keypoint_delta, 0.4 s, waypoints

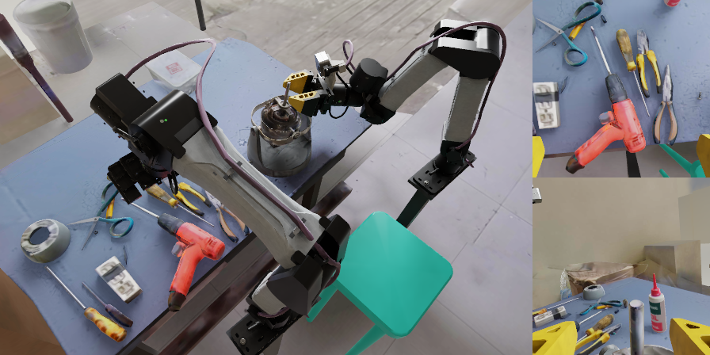R 61 613 637, -96 -22 -16, -19 11 97, 56. L -191 535 358, -31 88 36, 76 1 65, 94. Camera 840, 0 84 54, 100 -1 0

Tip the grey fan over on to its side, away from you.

R487504500493509521503505490
